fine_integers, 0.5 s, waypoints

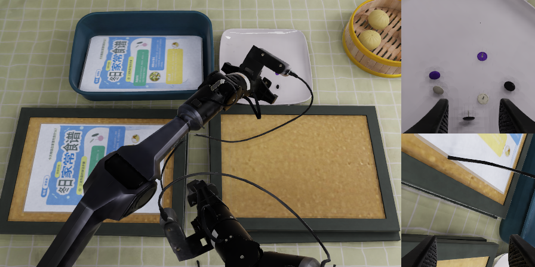R 203 2 125, 65 37 -66, 56 34 75, 50. L 520 -139 55, 56 -47 -69, -63 -77 1, 34. Camera 3 -7 866, 41 1 -91, 2 -100 0
20312,207,12454,12567,21966,9896,4959,52025,-13940,5462,25052,-8899,10728,3417

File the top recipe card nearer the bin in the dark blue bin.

20307,212,12450,12568,21970,9898,5002,51714,-7580,14863,25499,-3854,10111,4242
